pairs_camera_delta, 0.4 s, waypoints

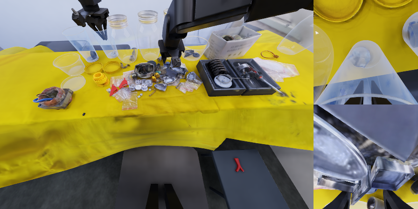R 57 -219 445, -5 27 96, -98 15 -9, 39. L -251 -323 419, 0 49 87, -99 -14 8, 9. Base. Camera 289, -1 -50 -87

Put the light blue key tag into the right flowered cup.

R: position x=+2 y=+1 z=+2 rotation rx=-0.3 ry=+0.3 rz=+0.2 grip=-13 | L: grip=-1 | base forward=+0 left=+0 turn_left=-0.1
